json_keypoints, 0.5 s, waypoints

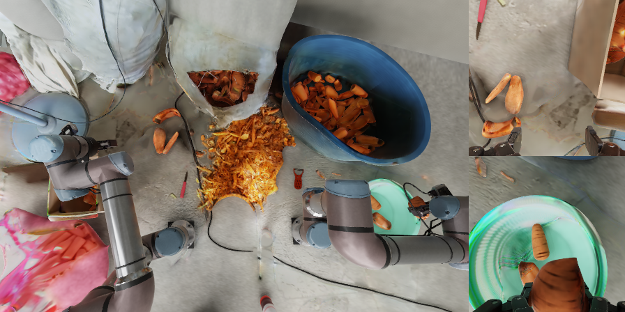R 108 -757 250, 0 0 -100, 33 -94 0, 56. L 399 572 353, 29 3 -96, -15 99 -1, 75. Camera 143 62 1234, 22 -2 -98, -3 -100 2
{"right": {"points": [107.6, -757.3, 370.3, 94.8, -721.2, 250.3, 120.3, -793.2, 250.3]}, "left": {"points": [364.6, 568.3, 467.5, 391.9, 618.7, 352.0, 406.5, 525.4, 353.3]}}

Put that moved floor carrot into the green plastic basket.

{"right": {"points": [95.3, -780.0, 205.8, 89.4, -762.8, 85.8, 101.3, -796.7, 85.7]}, "left": {"points": [364.3, 568.2, 467.7, 391.8, 618.5, 352.3, 406.3, 525.6, 353.5]}}
